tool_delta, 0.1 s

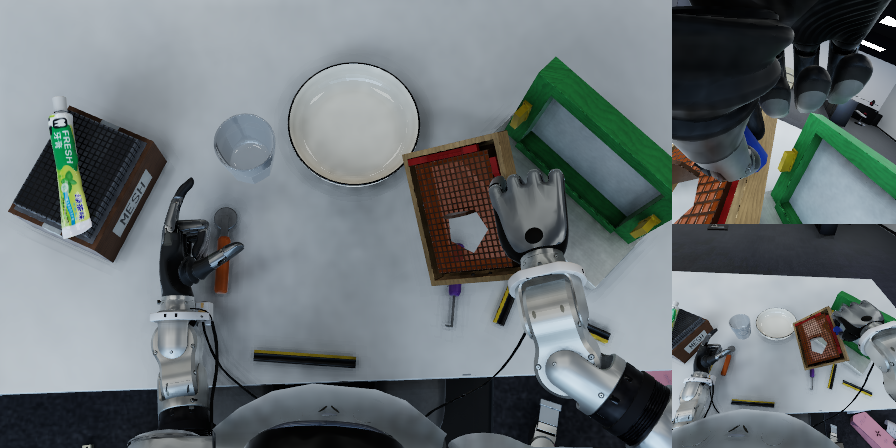R 193 750 214, 8 94 32, 23 29 -93, 16, tips 8 -78 134, 6 -107 134, 13 -74 87, 27 -78 83, 40 -81 75. L -145 857 231, 79 -26 56, -57 5 82, 85, tips -15 44 135, -16 150 126, 5 79 82, 19 82 79, 34 82 75. Camera 947, 0 97 25, 100 0 0

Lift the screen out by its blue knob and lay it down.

R476508513495476513484t500500500 L500500500
